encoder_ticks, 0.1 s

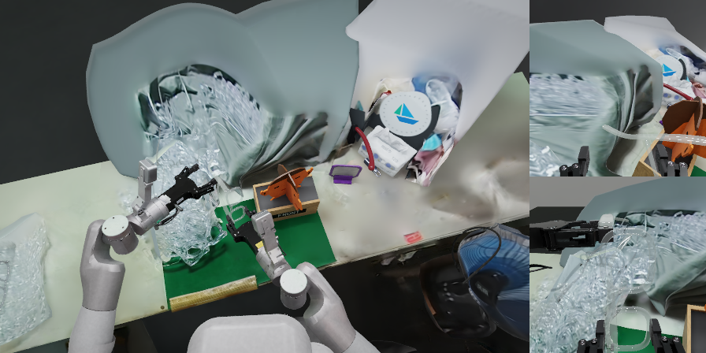R joints -3 10 -38 -122 21 36 -20, 421 41 188, 83 48 -28, 46 -88 -13, 46. L joints -14 36 9 -105 -48 37 -26, 525 129 241, 67 -72 -19, -68 -69 24, 70. Camera 73 -12 1133, 44 -2 -90, -6 -100 -1
2013,2165,1610,658,2288,2455,1818,46,1886,2457,2148,858,1504,2465,1752,70

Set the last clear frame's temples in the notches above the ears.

2013,2165,1610,658,2288,2455,1818,0,1904,2457,2153,860,1512,2448,1748,70
